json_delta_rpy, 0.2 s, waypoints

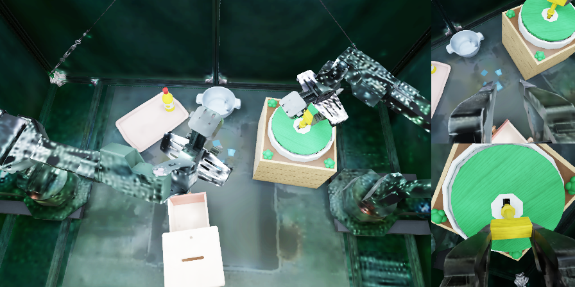R 163 -252 252, -6 10 -99, 86 51 0, 42. L 32 -9 324, 66 -38 -65, -50 -87 0, 27. Camera -232 -27 927, 41 2 -91, 5 -100 1

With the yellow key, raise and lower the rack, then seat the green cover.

{"right": {"position": {"x": -2.5, "y": 0.4, "z": -2.9}, "rotation": {"roll": -0.3, "pitch": 1.0, "yaw": 0.2}, "grip": 0.00}, "left": {"position": {"x": 0.1, "y": 0.2, "z": 0.0}, "rotation": {"roll": 0.0, "pitch": -0.1, "yaw": 0.0}, "grip": 0.44}}
